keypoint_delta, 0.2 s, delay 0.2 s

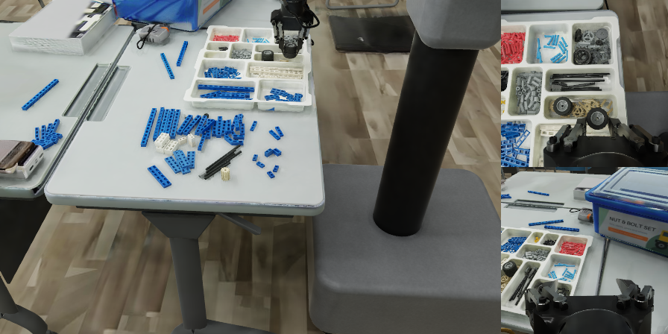R 121 446 1263, -79 60 -14, -17 1 99, 88. L 93 513 1035, 3 94 34, 100 -1 -8, 29. Camera 568, 0 64 77, 100 0 0

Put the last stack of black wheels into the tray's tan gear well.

L505504513470500504528500499
